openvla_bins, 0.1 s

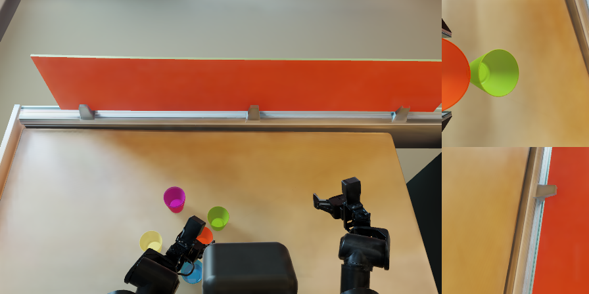R 363 146 1265, -23 -42 88, 96 -24 14, 107. L -62 298 1235, 39 -14 91, 82 50 -27, 76. Camera 1337, 2 -49 -87

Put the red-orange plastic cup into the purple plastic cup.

128 128 128 128 128 128 255 123 114 121 128 128 128 144
